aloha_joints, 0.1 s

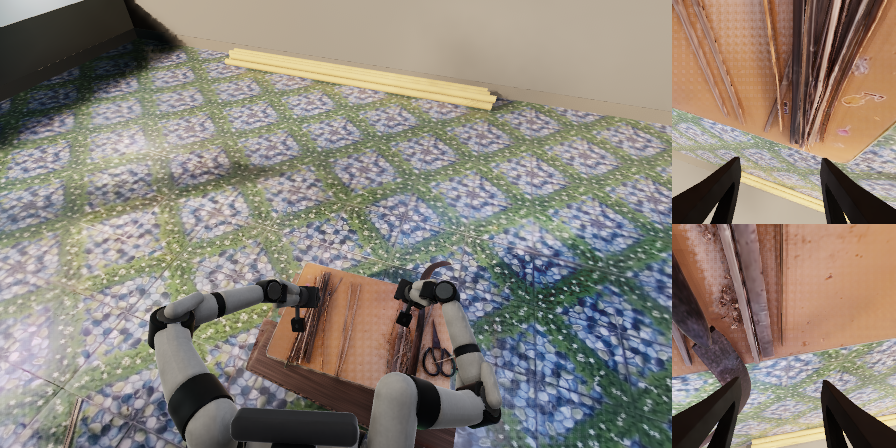R joints -19 49 -8 -100 -67 -55 -57, 528 -282 111, 40 6 -91, 31 93 19, 51. L joints -72 35 -87 -87 -59 -18 -23, 499 45 123, 43 -32 -84, 15 95 -29, 50. Camera -129 -61 1165, 69 3 -73, 4 -100 1
[-1.261, 0.618, -1.524, -1.523, -1.037, -0.314, -0.396, 0.55, -0.335, 0.855, -0.144, -1.748, -1.161, -0.960, -0.991, 0.56]

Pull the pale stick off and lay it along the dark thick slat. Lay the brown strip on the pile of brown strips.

[-1.317, 0.698, -1.550, -1.616, -0.997, -0.316, -0.427, 0.66, -0.286, 0.964, -0.112, -1.859, -1.049, -0.932, -1.038, 0.66]
